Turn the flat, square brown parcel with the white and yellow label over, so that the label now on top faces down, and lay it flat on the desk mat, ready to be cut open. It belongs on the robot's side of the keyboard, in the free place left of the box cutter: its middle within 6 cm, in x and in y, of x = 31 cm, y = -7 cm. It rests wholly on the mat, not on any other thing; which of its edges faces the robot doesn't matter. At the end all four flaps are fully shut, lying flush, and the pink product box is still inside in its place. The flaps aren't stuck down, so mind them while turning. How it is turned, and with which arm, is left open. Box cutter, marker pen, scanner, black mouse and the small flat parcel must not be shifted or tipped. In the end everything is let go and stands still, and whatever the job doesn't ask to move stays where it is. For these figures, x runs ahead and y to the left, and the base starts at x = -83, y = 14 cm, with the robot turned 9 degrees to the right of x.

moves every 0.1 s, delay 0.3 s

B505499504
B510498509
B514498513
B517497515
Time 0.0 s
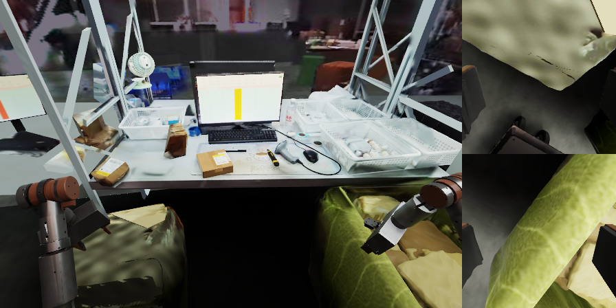C533 R612655358500596528577483561071e648631288 L390653360501595531577479561072e418636290 E500534

B518496516
B519495517
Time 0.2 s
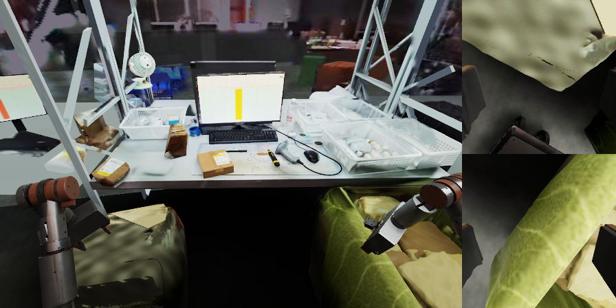C533 R611655359499596528577483562071e648631289 L389653361501595531576479561072e418636290 E500534

B519495517
B519495517
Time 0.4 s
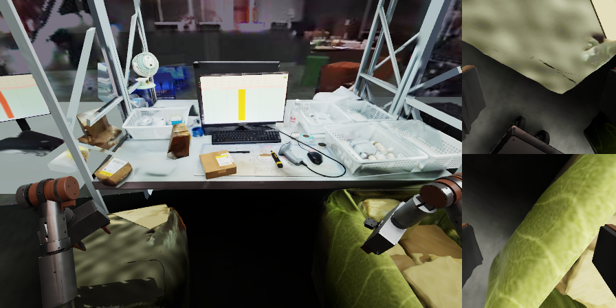C533 R610656362499596528576483562071e647633292 L387654361501595531576479562072e417638291 E500534

B519495517
B518495517
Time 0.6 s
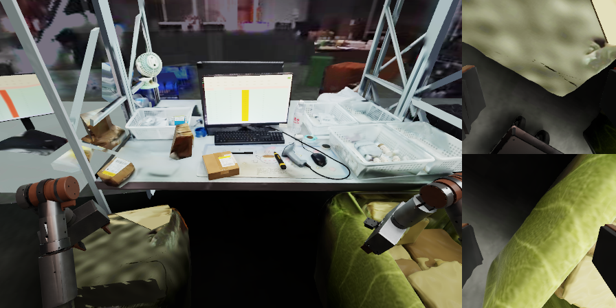C534 R607658365499596528576483563071e643634295 L384656363501595531575479562072e414639293 E500534

B518496517
B518496517
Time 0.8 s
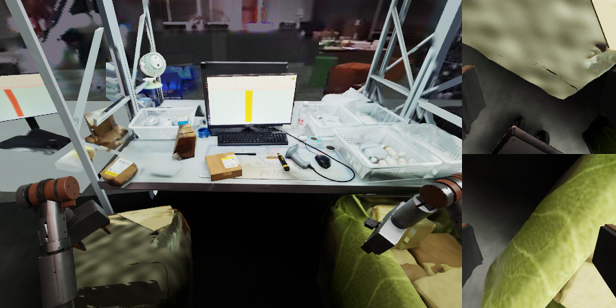C534 R613658358500596528577483561071e649635287 L390656361501595531577479561072e419640291 E500534

B518496517
B519495517
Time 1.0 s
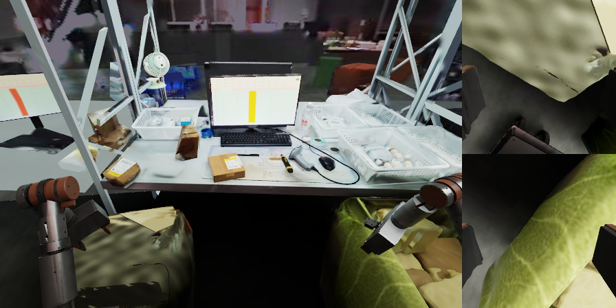C534 R611659361499596528576483563071e648635292 L388657359501595531575479562072e419640289 E500534

B519495517
B519495517
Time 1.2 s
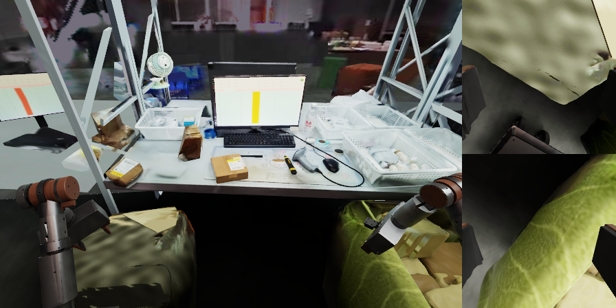C534 R611659362499596528576483563071e648635292 L388657359501595531575479562072e419640289 E500534

B519495517
B518495517
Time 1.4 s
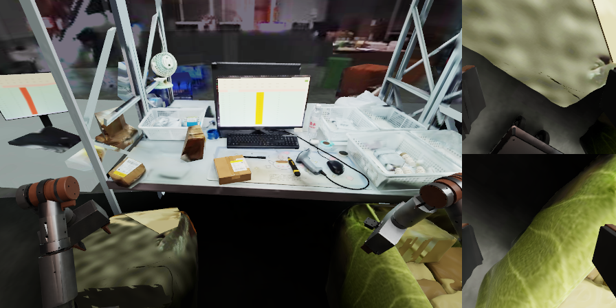C534 R611659364499596528576483563071e648635294 L388657362501595531575479562072e418640292 E500534

B518495517
B518495517
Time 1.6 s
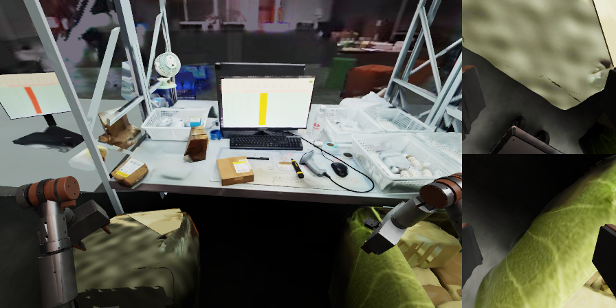C534 R612658361499596528576483562071e649634291 L389656361501595531576479562072e419639290 E500534

B518496517
B518496517
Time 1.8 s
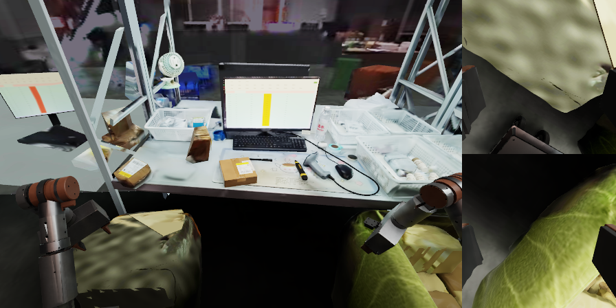C534 R612659363499596528577483562071e649636293 L390657365501595531576479561072e419641294 E500534

B518496517
B518495517
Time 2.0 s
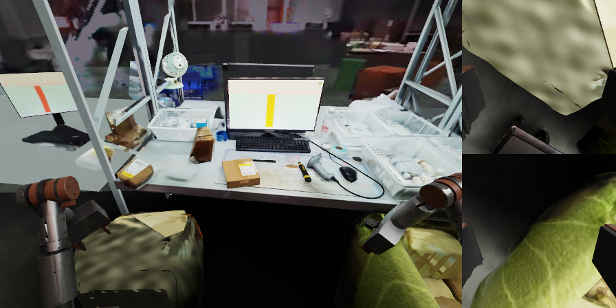C534 R610662360499596528577483562071e647638290 L388660361501595531576479561072e417643291 E500534

B519495516
B519495516
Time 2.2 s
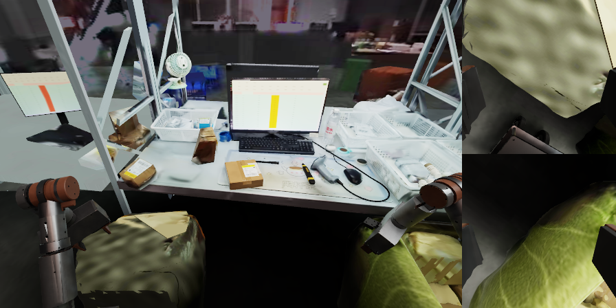C533 R611658363499596528577483562071e648634293 L388656364501595531576479561072e418639293 E500534

B519495517
B518495517
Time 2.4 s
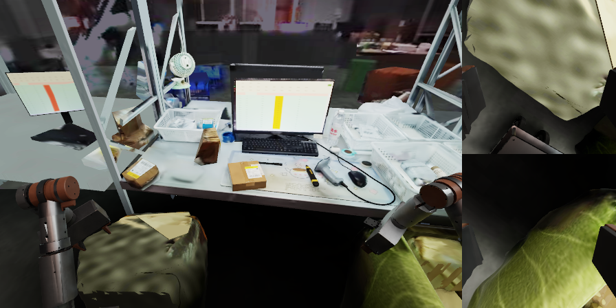C534 R611656359500596528577483562071e647633289 L388654361501595531576479561072e417638291 E500534

B518496517
B518496517
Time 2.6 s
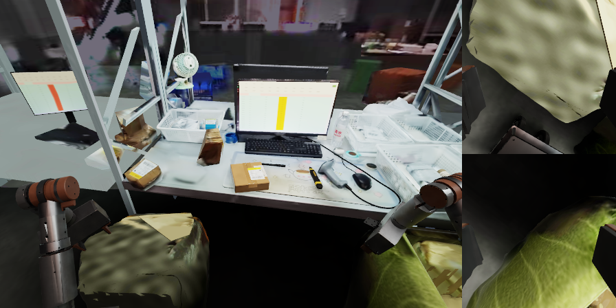C534 R608659362499596528577483562071e644635292 L385657363501595531576479561072e414640292 E500534

B518496517
B519496517
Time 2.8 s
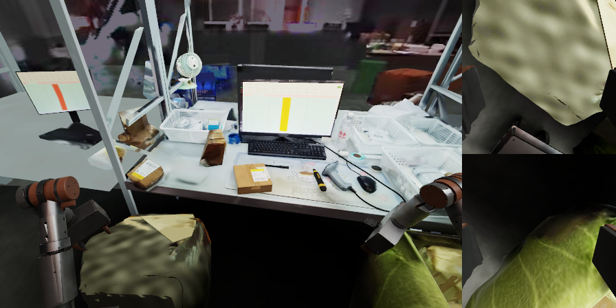C534 R611659364499596528576483562071e648635294 L389657365501595531576479562072e418640294 E500534

B519496517
B519496517
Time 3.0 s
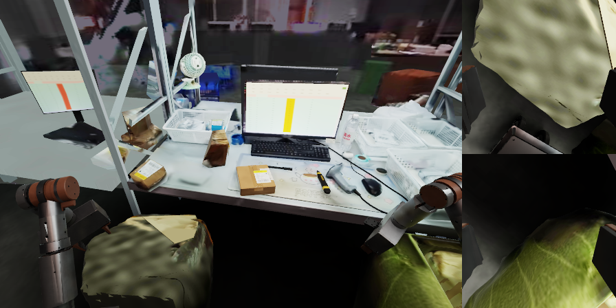C534 R614658361499596528577483562071e650634291 L391656362501595531576479561072e420639291 E500534

B519496517
B518497517
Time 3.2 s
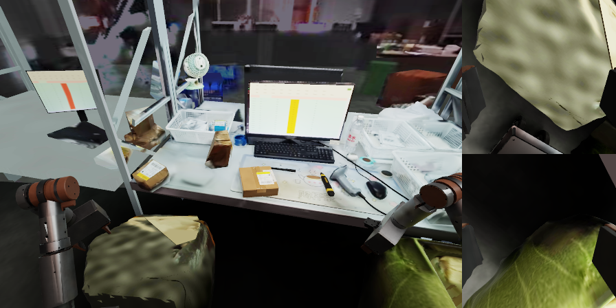C534 R610660364499596528577483562071e646636294 L387658366501595531576479561072e416641295 E500534

B518497517
B518498517
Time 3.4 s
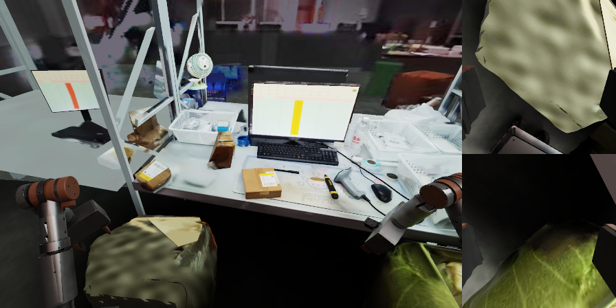C534 R612656359499596528577483562071e649633289 L389654360501595531576479562072e419638290 E500534

B519498517
B519498517
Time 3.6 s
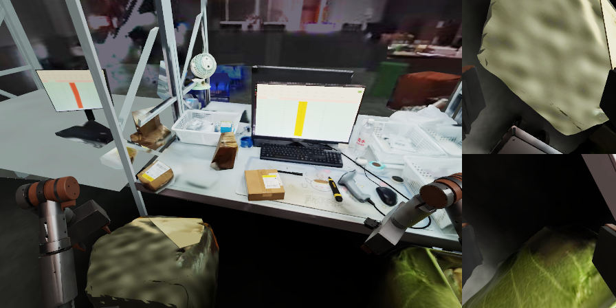C534 R611662360499596528576483563071e648638290 L388660358500595531575479563072e419643288 E500534

B519498517
B519498517
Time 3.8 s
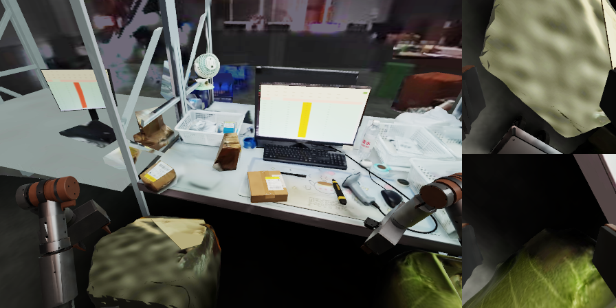C533 R610658363499596528576483563071e647634293 L387656361501595531575479562072e417639291 E500534

B519498517
B519498517
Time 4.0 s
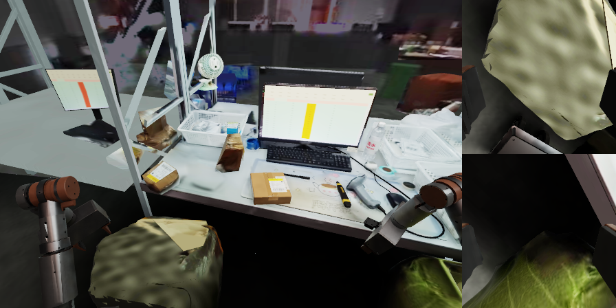C534 R612657359499596528576483562071e649634289 L389655359501595531576479562072e419639288 E500534

B519498517
B519498517
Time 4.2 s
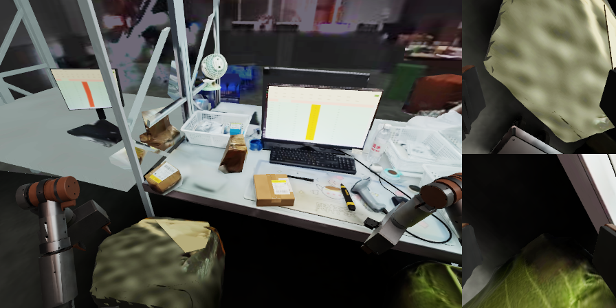C534 R609658361499596528576483562071e645635291 L386656361501595531576479562072e415640291 E500534

B519498516
B519498517
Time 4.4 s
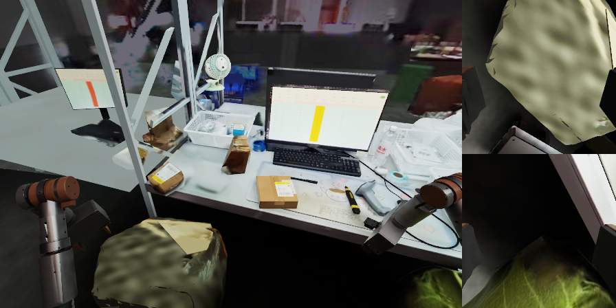C533 R611659361499596528576483562071e648635291 L389657362501595531576479562072e418640291 E500534

B519498517
B519498517
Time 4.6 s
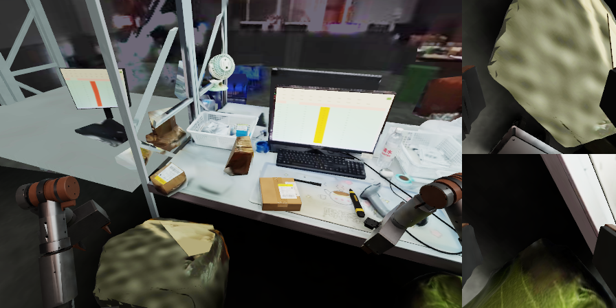C534 R611661363499596528576483563071e648637293 L388659360500595531575479563072e419642290 E500534

B519498517
B519498517
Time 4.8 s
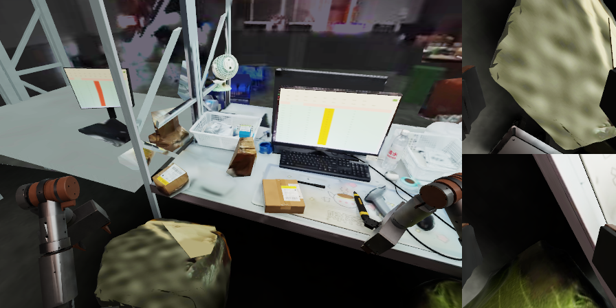C533 R615656362499596528575483564071e653632293 L392654358500595531575479563072e423637288 E500534

B519498517
B519498517
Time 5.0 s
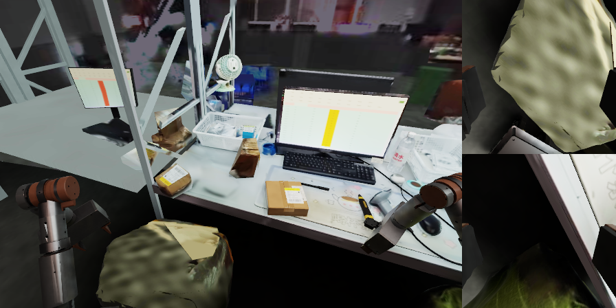C533 R611658362499596528576483562071e648634291 L388656362501595531576479562072e418639291 E500534

B520498517
B520498517
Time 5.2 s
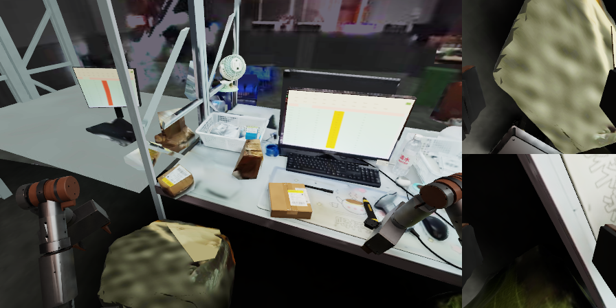C534 R612659359500596528577483561071e648635289 L390657362501595531576479561072e418641291 E500534

B520498517
B519498517
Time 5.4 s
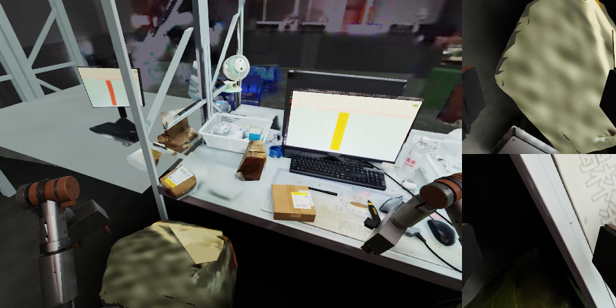C533 R610657362499596528576483562071e647633292 L387655361501595531576479562072e417638291 E500534

B519497517
B519497517
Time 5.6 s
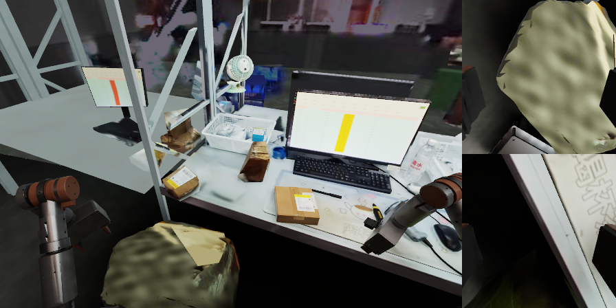C534 R611659361499596528577483562071e647636290 L388657362501595531576479561072e417641291 E500534

B519497517
B519498517
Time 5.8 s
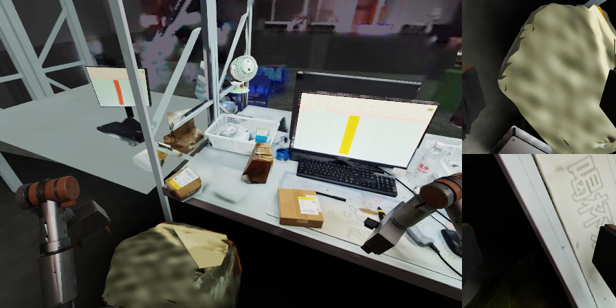C534 R610659362499596528576483562071e647635292 L388657361501595531576479562072e417640291 E500534

B519498517
B519498517
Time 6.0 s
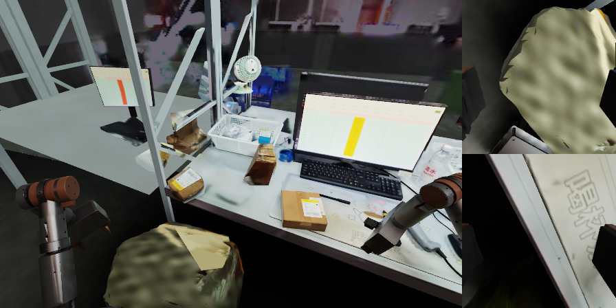C533 R617657359500596528577483562071e653633288 L394655360501595531576479561072e423638289 E500534

B519498517
B514499512
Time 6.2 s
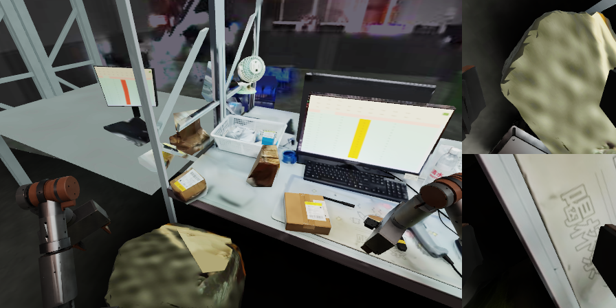C533 R609661361500596528577483562071e645638291 L386659363501595531576479561072e415643293 E500534

B510499507
B505500504
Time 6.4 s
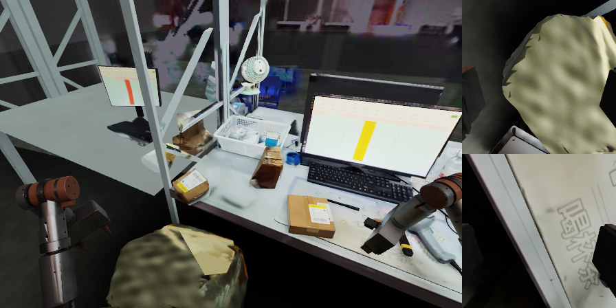C534 R612657362499596528576483562071e649634291 L389655362501595531576479562072e419639292 E500534

hold
hold
